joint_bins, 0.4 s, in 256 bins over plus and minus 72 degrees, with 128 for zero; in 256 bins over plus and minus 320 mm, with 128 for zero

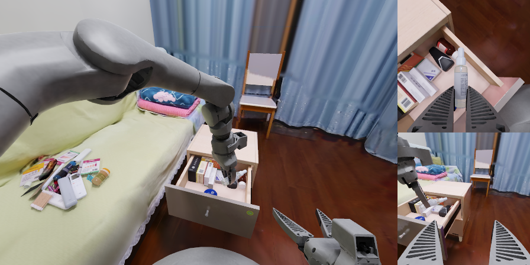R joints -128 4 9 -163 5 -16 5, 333 -273 429, 93 -3 -37, -3 -100 1, 119. L joints -61 -2 127 -69 -118 53 -8, 523 -103 375, 11 -20 -97, -88 -48 0, 26. Base. Camera 34 26 886, 87 0 -50, 0 -100 0

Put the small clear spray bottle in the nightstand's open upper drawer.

128 128 128 128 128 128 128 254 139 125 132 132 132 121 130 42 128 128 128
